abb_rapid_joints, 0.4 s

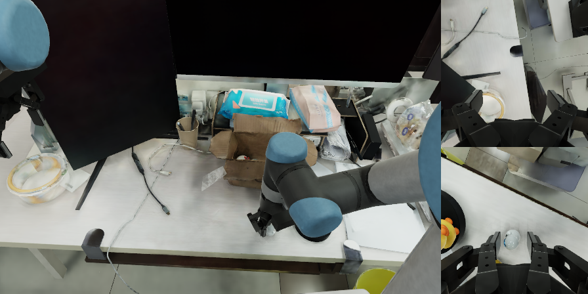R joints -167 -86 144 -147 -90 173, 301 -98 34, 0 0 -100, -33 94 0, 37. L joints -187 -115 111 -86 -90 99, 325 400 346, 0 1 -100, -96 27 0, 85. Camera -109 49 720, 72 -3 -69, -4 -100 0
T_ROB_R: MoveAbsJ [-167.3,-86.1,143.6,-147.4,-90.2,173.4], vmax, fine, tool0;
T_ROB_R: g_MoveTo 36.8;
T_ROB_L: MoveAbsJ [-187.1,-114.9,111.4,-86.4,-89.7,98.7], vmax, fine, tool0;
T_ROB_L: g_MoveTo 84.9;

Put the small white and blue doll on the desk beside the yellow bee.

T_ROB_R: MoveAbsJ [-168.5,-100.9,136.1,-125.2,-90.2,172.2], vmax, fine, tool0;
T_ROB_R: g_MoveTo 39.6;
T_ROB_L: g_MoveTo 85.0;
